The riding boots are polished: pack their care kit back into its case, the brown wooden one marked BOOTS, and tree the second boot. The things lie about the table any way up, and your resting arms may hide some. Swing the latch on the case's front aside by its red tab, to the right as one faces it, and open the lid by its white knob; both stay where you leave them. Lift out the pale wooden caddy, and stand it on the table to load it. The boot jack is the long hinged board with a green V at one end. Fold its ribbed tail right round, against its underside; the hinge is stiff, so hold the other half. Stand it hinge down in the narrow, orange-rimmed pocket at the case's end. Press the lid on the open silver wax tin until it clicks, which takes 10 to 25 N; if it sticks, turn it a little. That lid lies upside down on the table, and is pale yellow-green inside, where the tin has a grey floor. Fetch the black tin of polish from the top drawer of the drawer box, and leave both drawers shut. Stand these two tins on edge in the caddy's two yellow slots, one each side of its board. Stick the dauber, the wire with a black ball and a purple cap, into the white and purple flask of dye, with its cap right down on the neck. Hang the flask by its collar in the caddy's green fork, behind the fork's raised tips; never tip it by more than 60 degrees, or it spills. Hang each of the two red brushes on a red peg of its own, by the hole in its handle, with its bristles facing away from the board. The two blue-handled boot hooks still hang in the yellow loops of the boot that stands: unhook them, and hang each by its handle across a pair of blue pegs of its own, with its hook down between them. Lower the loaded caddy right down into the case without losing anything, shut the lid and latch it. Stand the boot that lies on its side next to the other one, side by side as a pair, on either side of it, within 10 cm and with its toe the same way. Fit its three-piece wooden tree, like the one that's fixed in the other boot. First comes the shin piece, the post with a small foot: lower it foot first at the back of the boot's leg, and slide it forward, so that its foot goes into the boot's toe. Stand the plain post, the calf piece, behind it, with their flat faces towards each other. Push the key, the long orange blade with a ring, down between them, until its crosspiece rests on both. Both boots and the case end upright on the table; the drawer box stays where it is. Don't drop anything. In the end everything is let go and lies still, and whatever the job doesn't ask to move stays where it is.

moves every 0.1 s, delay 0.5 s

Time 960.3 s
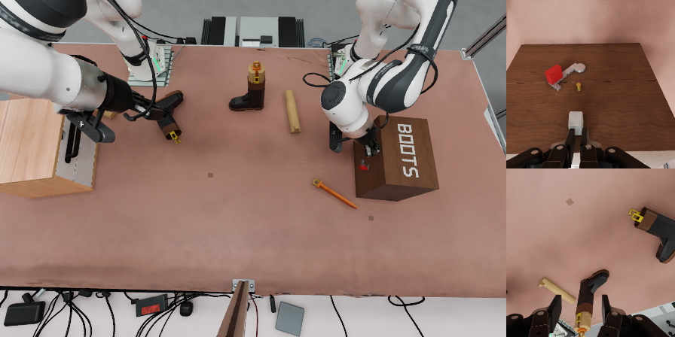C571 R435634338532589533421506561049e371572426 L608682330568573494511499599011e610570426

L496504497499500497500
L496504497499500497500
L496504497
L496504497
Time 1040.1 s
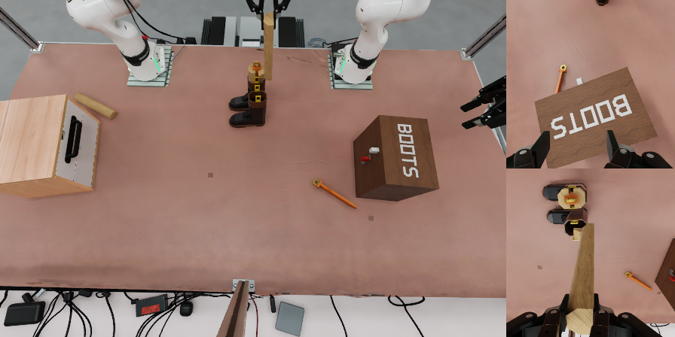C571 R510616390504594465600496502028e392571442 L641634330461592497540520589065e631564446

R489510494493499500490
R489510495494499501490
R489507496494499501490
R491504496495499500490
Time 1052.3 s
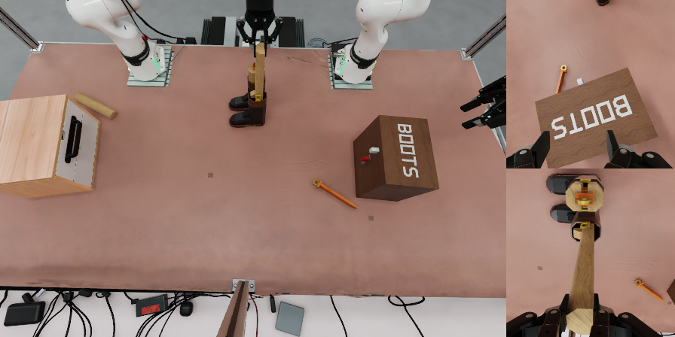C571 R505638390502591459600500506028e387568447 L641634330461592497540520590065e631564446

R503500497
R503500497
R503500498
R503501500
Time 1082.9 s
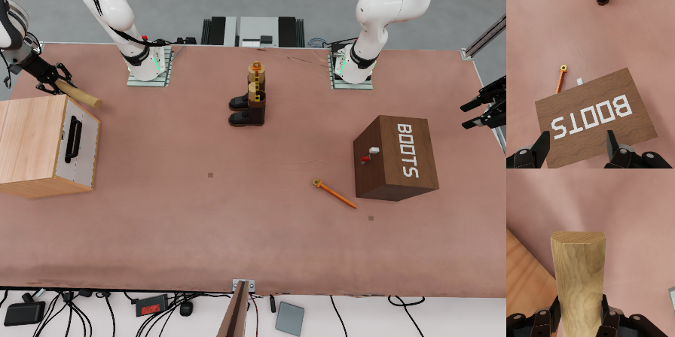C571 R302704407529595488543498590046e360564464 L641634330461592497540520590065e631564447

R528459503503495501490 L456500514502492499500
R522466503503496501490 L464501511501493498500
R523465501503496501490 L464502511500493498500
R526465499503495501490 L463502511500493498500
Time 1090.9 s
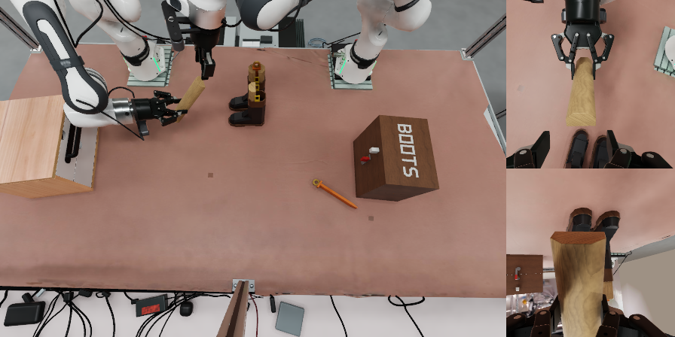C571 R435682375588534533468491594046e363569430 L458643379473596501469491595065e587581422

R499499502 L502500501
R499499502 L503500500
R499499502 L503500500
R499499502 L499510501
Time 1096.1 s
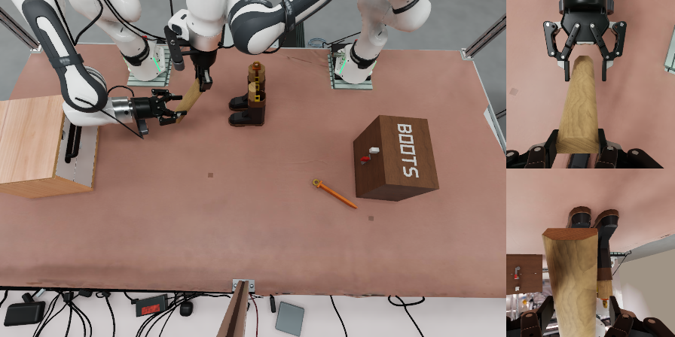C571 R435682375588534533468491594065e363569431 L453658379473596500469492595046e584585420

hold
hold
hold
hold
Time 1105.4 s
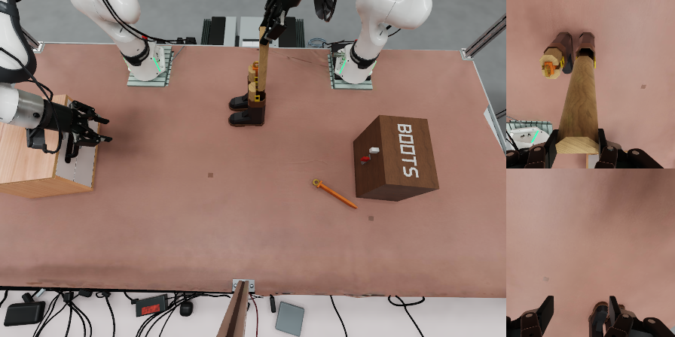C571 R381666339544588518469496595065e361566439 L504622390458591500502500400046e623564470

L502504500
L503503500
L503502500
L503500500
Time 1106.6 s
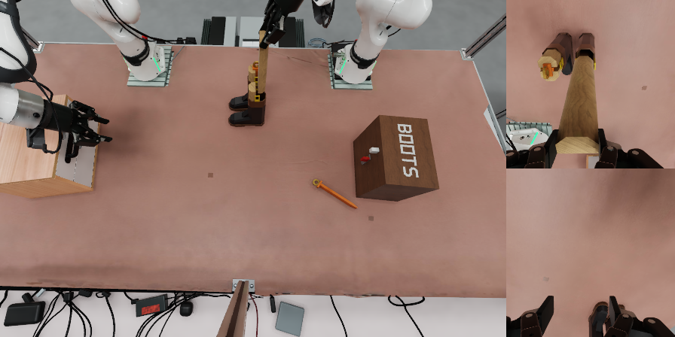C571 R381666339544588518469496595065e361566439 L504624390458591500502501400046e623564470

hold
hold
hold
L500503500
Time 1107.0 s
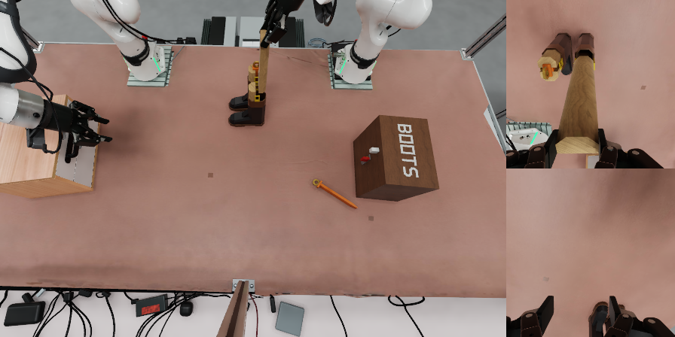C571 R381666339544588518469496595065e361566439 L505624390458591499502500400046e624564470

L500505500
L499505500
L499503500
L498501499
L498500499
L498500499
L498500499
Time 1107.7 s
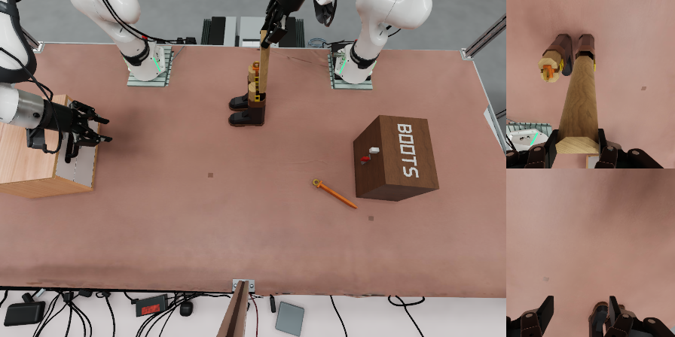C571 R381666339544588518469496595065e361566439 L505624390458591499502500400046e624564471

L498500499
hold
hold
hold
L499501499
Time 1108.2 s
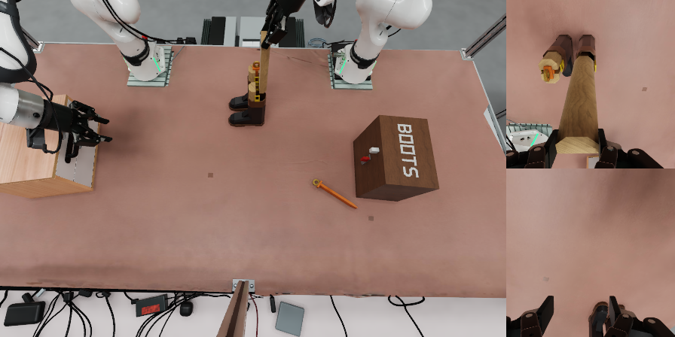C571 R381666339544588518469496595065e361566439 L506625390458591500502500400046e624564471

L499502499
hold
hold
hold
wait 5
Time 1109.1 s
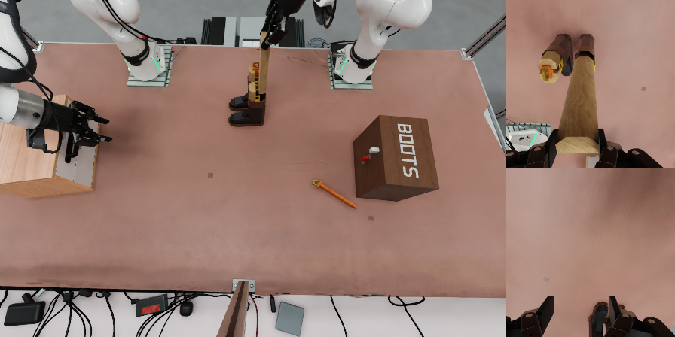C571 R381666339544588518469496595065e361566439 L505625390458591499502500400046e624564470

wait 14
L500502499
L500505499
L500507499
L500507500
L501506500
L502505500
L502504501
L503503501
L503503501
L503502501
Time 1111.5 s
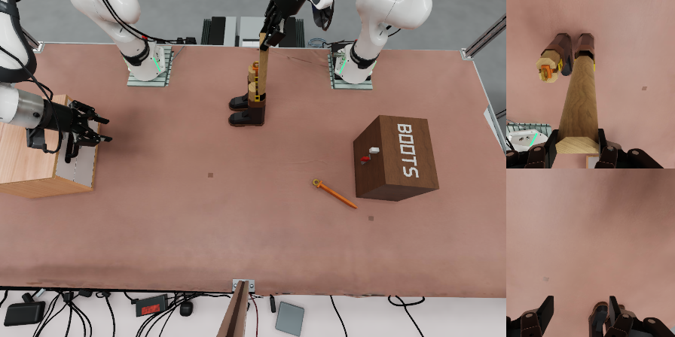C571 R381666339544588518469496595065e361566439 L505626390458591500502500400046e623564470

L502501501
L502500501
L502499501
L501499501
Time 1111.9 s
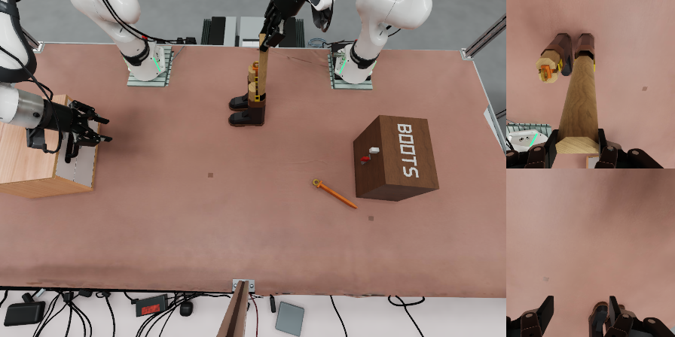C571 R381666339544588518469496595065e361566439 L505627390458591500502500400046e623564469

L501499501
L501499501
L502499501
L502499501
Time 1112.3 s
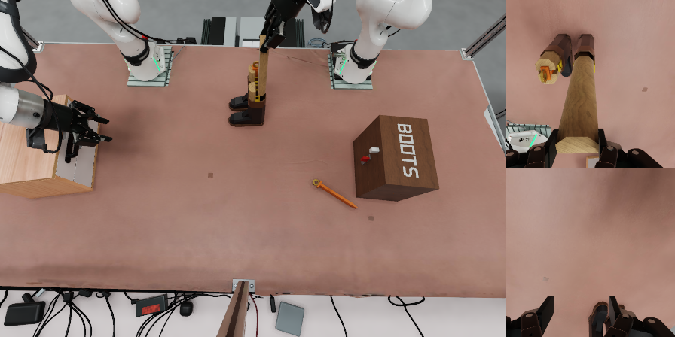C571 R381666339544588518469496595065e361566439 L505628389458591500502500400046e623564470

L502499501
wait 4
L498504500
L496507500
L494511500
L492513500
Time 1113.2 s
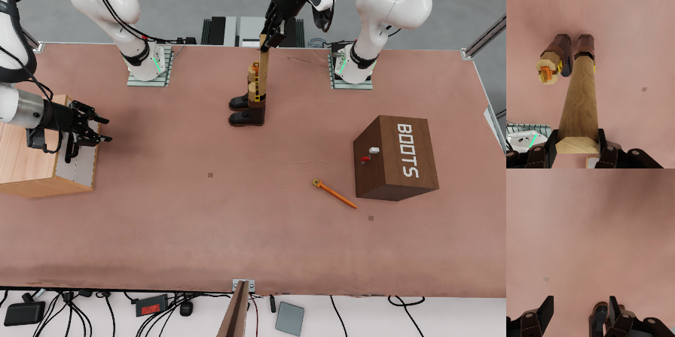C571 R381666339544588518469496595065e361566439 L505627390458591499502500400046e624564470

L493515500
L493516499
L494515499
L494511499
L493510499
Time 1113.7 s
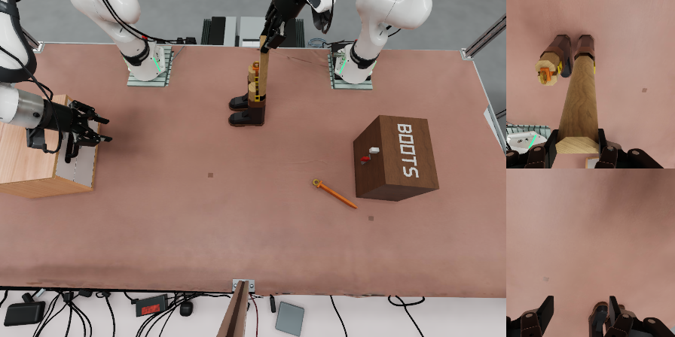C571 R381666339544588518469496595065e361566439 L505629390458591499502500400046e624564470

L493510499
L493512499
L493512498
L493510498
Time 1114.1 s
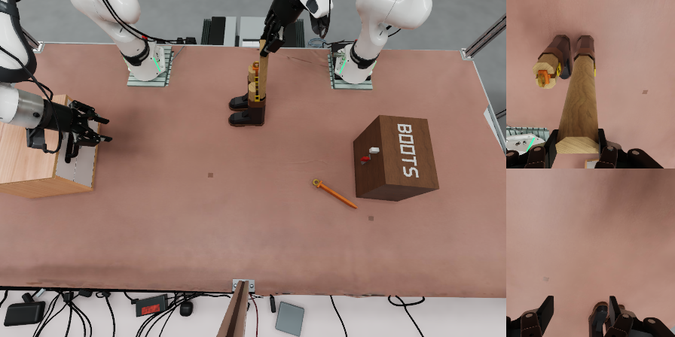C571 R381666339544588518469496595065e361566439 L505633390458591498503499400046e624564471

L492507499
L493506499
L492505499
L492504499
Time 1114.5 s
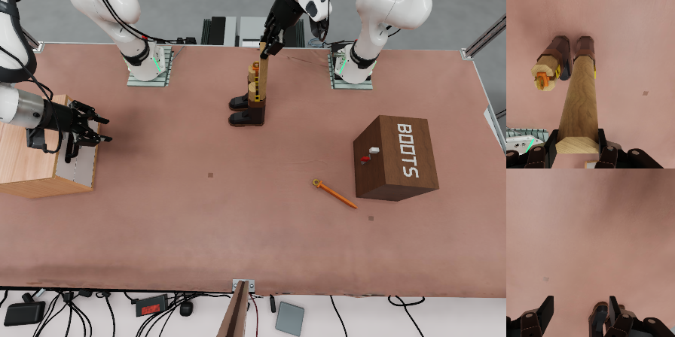C571 R381666339544588518469496595065e361566439 L505635390458591498503499400046e624564471

L492504499
L493504499
L493502499
L495500499
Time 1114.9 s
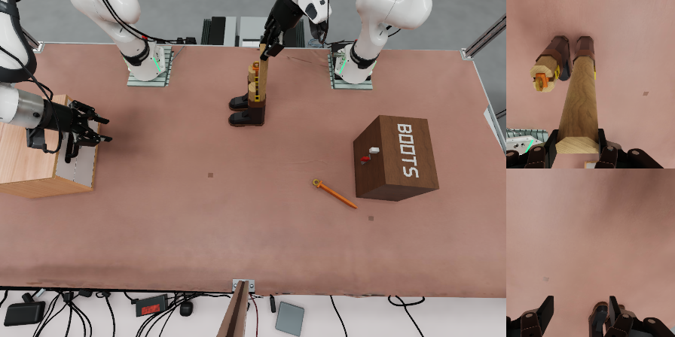C571 R381666339544588518469496595065e361566439 L505636390458591498503499400046e623564471

L496498499
L498497499
L500497500
L501498501
L502499501
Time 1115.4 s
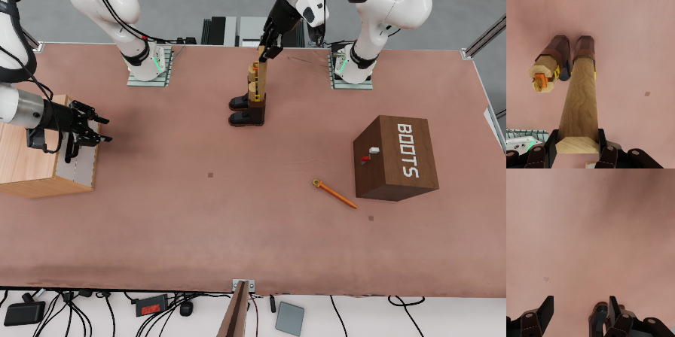C571 R381666339544588518469496595065e361566439 L504638390458591499502500400046e623564469

L503500501
L503500501
L503500501
L503500501
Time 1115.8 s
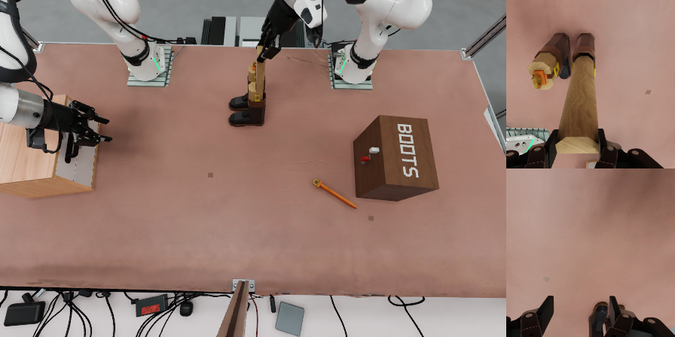C571 R381666339544588518469496595065e361566439 L503637390458591499502500400046e622564468

L503500501
L503500501
L504507501
L504514501
L505523501
L504531501
L502536499
L500539499
L498539499
L498539499
L497538500
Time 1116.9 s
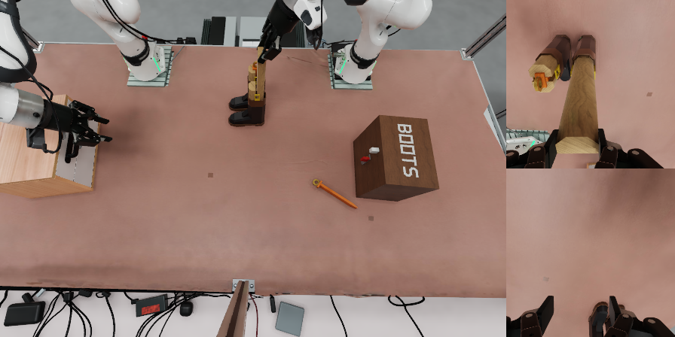C571 R381666339544588518469496595065e361566439 L503639390458591500502501400046e622564468

L497538500
L497537500
L497537500
L497536500
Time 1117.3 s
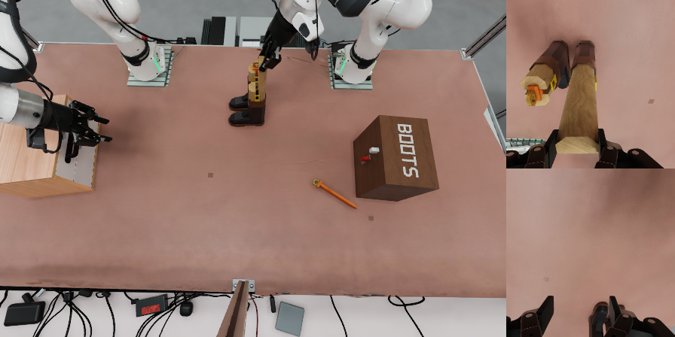C571 R381666339544588518469496595065e361566439 L505649390460592499502500400046e621564467

L497536500
L497527500
L497524500
L497522499
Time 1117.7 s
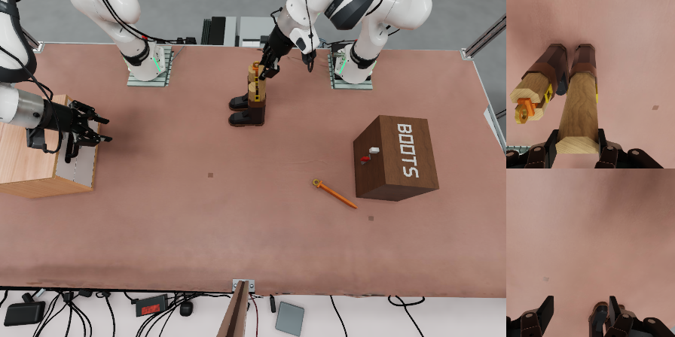C571 R381666339544588518469496595065e361566439 L505658390460592500502500400046e619564464

L498522499
L499520499
L499518499
L499516499
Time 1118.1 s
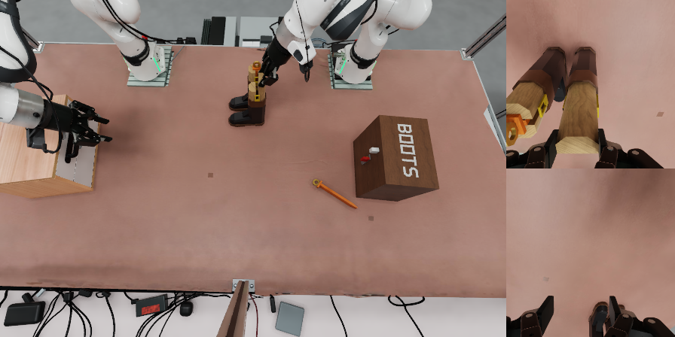C571 R381666339544588518469496595065e361566439 L505667390460592500501501400046e617564460

L499515499
L499516499
L499516499
L499514499
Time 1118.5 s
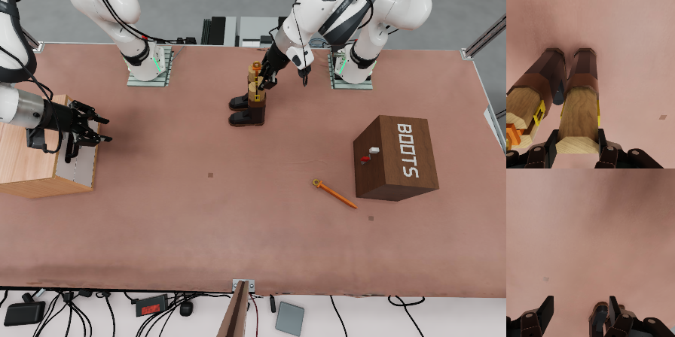C571 R381666339544588518469496595065e361566439 L504671390460592500501501400046e616564458

L499511499
L499509499
L499507499
L499506499
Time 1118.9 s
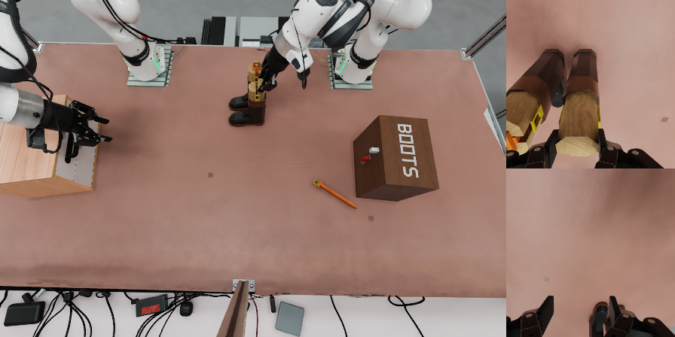C571 R381666339544588518469496595065e361566439 L504674390460591500501501400046e615564456

L499505499
L500503499
hold
hold
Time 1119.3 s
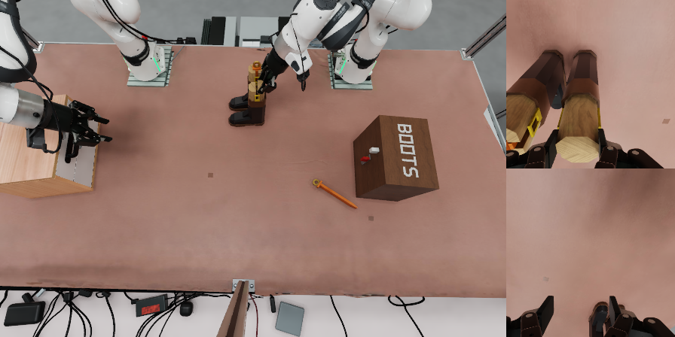C571 R381666339544588518469496595065e361566439 L504676390460591500501501400046e614564455

L500498499
L500498499
L500498499
L500498499
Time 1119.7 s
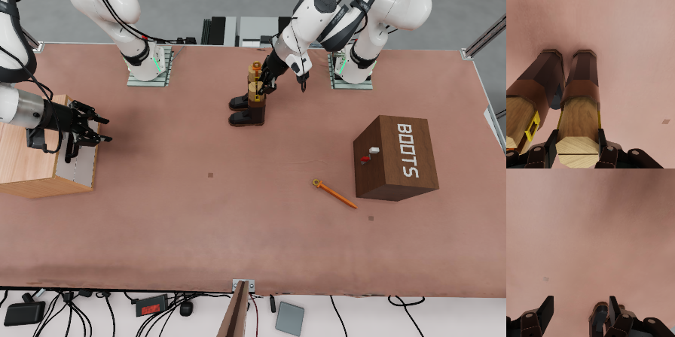C571 R381666339544588518469496595065e361566439 L504678390458591500502501400046e614564455

L500498499
L500498499
L500498499
hold
L501499499499500499490
L502499500499500498490
L503499500499499497490
L504500500499499495490
L505500500499499495490
L505500500500499496490
L505502499500499496490
L505503499500499496490
L505503499500499496490
L505503499500499496490
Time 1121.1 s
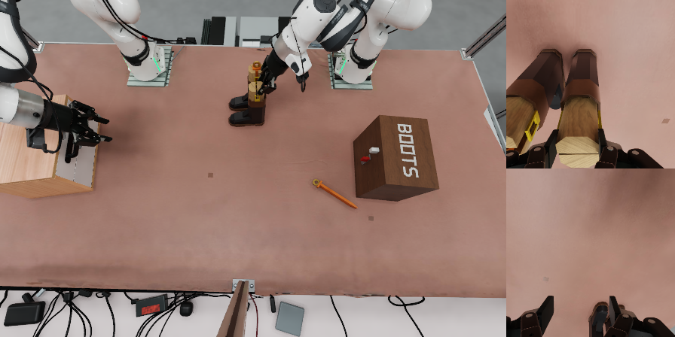C571 R381666339544588518469496595065e361566439 L504678390459591499502500400046e614564455

L505503499500499496490
L505503499500499496490
L505503499500499497490
L505503499
L505502498
L504502499
L502501499
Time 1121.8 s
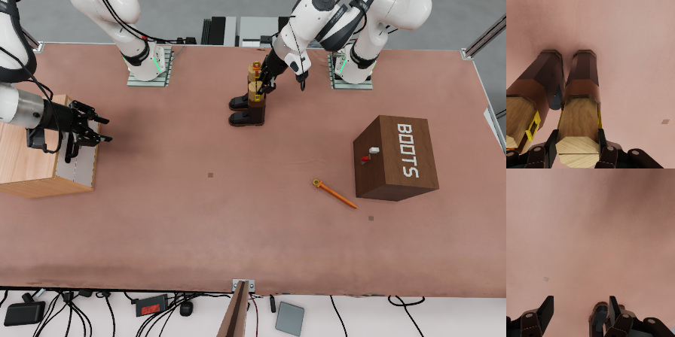C571 R381666339544588518469496595065e361566439 L504678391459591499502500400046e614564455

hold
hold
L501500500500501500514
L501500500500501500514
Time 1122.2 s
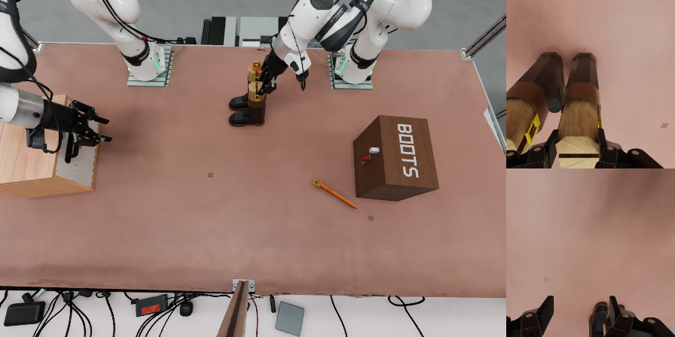C571 R381666339544588518469496595065e361566439 L505678390461592498503500400046e613564455

L501500500500501500514
L500500500500501500509
L499500502
L499500503
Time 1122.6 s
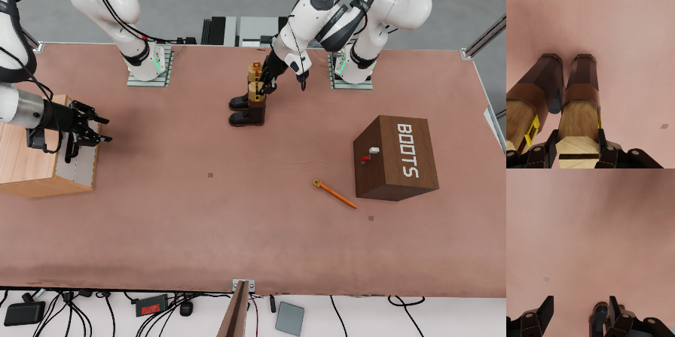C571 R381666339544588518469496595065e361566439 L505678390462592499503500400046e613564455

L499500503
L498500503
L498500502
L498500502
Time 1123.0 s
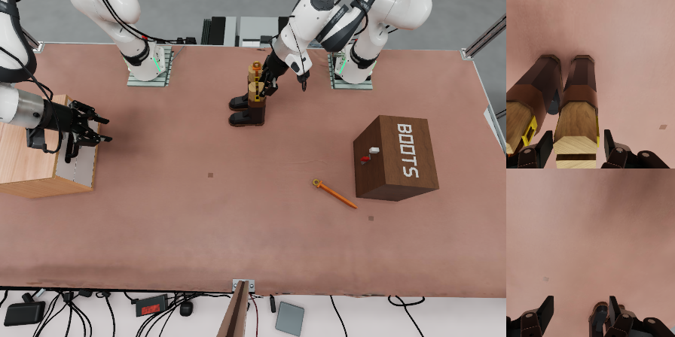C571 R381666339544588518469496595065e361566439 L505678390462592498503499400060e613564455

L498500502
L498500502
L498500502
hold
hold
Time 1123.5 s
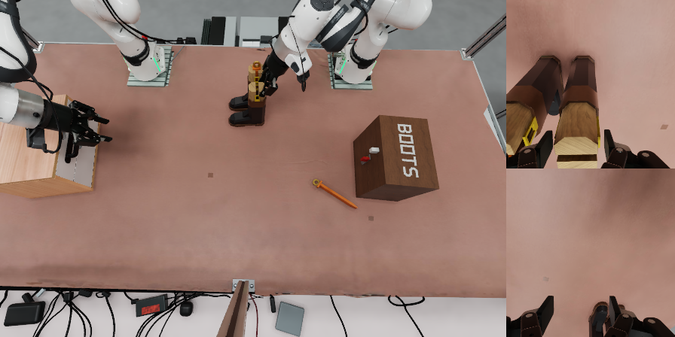C571 R381666339544588518469496595065e361566439 L506679390462593498502499400060e613564455

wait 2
L500489500
L500479500
L500469500
L502462500
L504459500
L506458500
L509454494499499496500
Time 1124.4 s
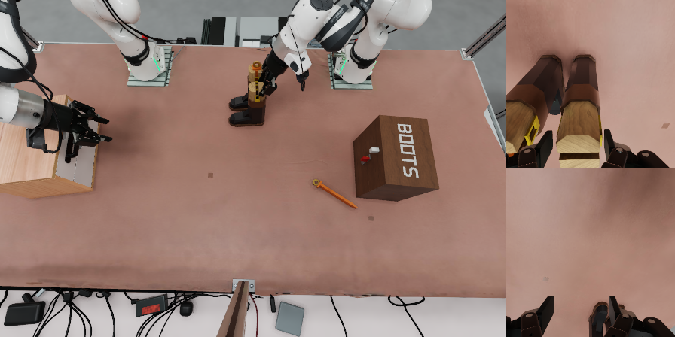C571 R381666339544588518469496595065e361566439 L505678390462592499501499400060e614564455

L511451488498501493500
L518453472496505487500
L524457458495508482500
L528475450495508479500
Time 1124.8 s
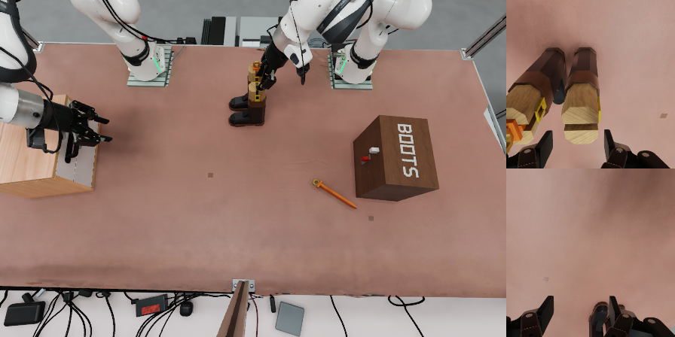C571 R381666339544588518469496595065e361566439 L503668391461592500500500400060e616564458

L526493446495508479500
L519507452497507482500
L516521455497506483500
L517527456497507483500
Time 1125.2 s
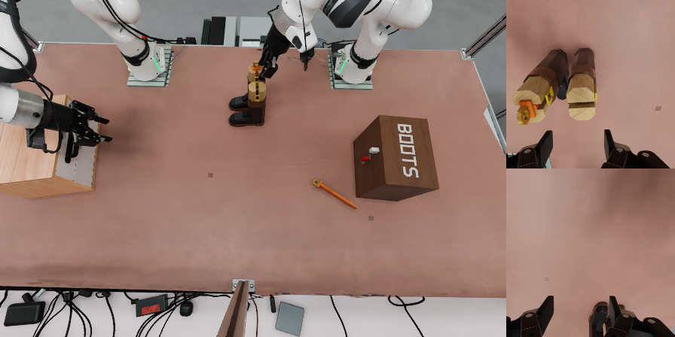C571 R381666339544588518469496595065e361566439 L506654389467594501495499400060e618564461

L520529455496507483500
L514521466497505487500
L515521467497505488500
L518523466496505487500
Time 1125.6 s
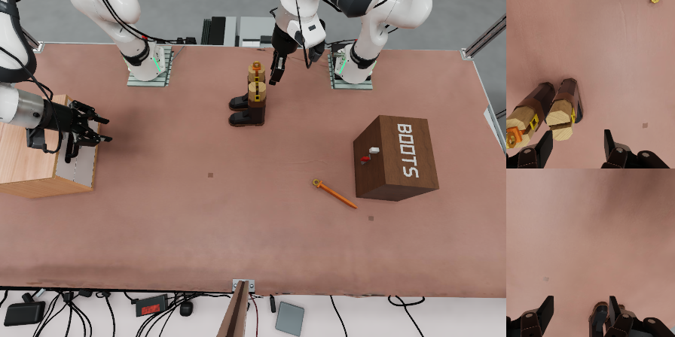C571 R381666339544588518469496595065e361566439 L515649377485599498485495401060e616564456

L523527462495506486500
L518524467496505488500
L518527467496505488500
L520529466496506488500
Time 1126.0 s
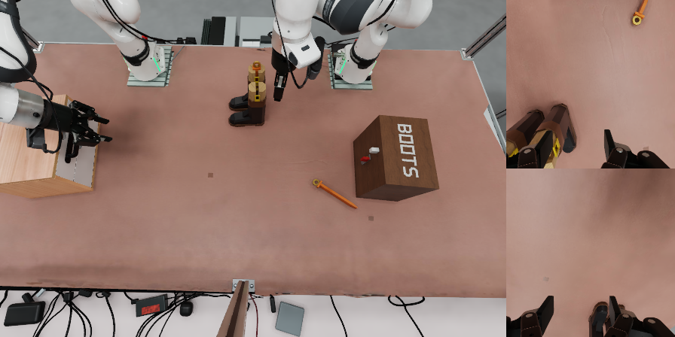C571 R381666339544588518469496595065e361566439 L519655368498600496479495402060e612565447

L523532463495506486500
L518527469496505489500
L518529469496505489500
L518530469495506488500
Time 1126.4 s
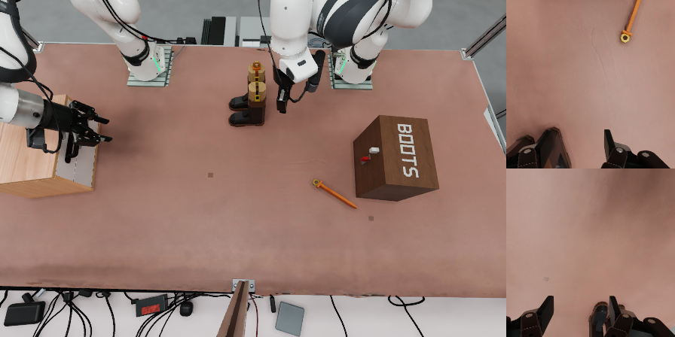C571 R381666339544588518469496595065e361566439 L525663359511599492472495404060e609567439

L521533466494506487500
L515528472495505489500
L514530472495504490500
L515532471494505489500
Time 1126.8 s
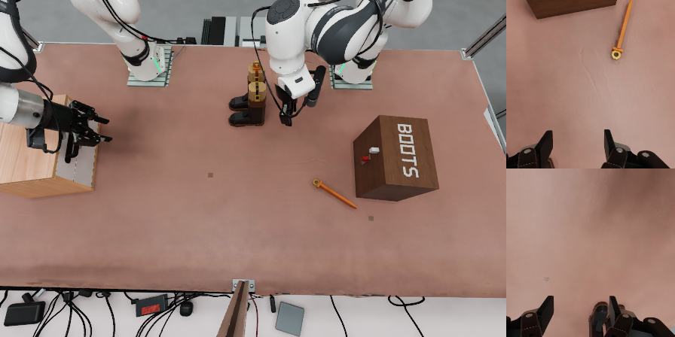C571 R381666339544588518469496595065e361566439 L532671352521597488467495406060e606569433

L517535468493505488500
L513531473494504491500
L511533473495504491500
L512535472494505491500
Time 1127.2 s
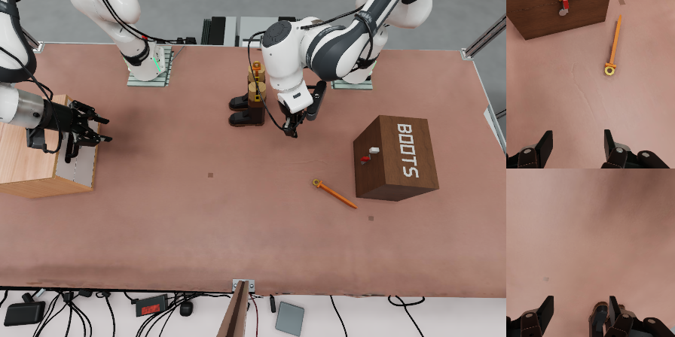C571 R381666339544588518469496595065e361566439 L538678345530594483461496408060e604571428

L513538469493506490500
L509533474494505492500
L508536474494505492500
L508538473494506492500
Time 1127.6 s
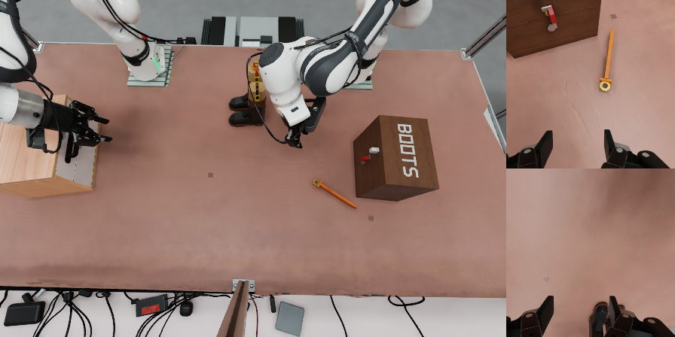C571 R381666339544588518469496595065e361566439 L544686339539589479456498410060e602574422

L510542471493506491500
L506537476494505493500
L504537478494505494500
L502535480495505495500
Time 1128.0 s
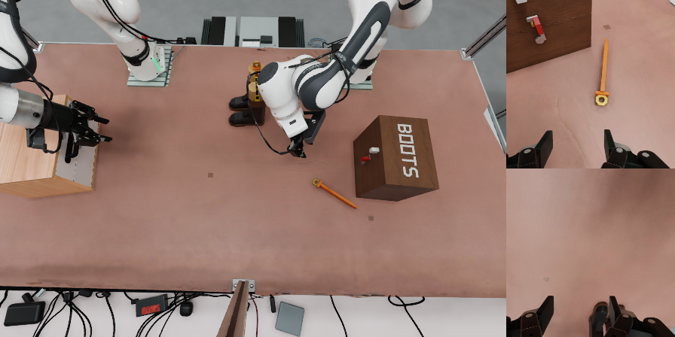C571 R381666339544588518469496595065e361566439 L550696332548584473452500412060e598579416

L501532481495505496500
L500529483495504497500
L499526484495504498500
L497519487496503499500
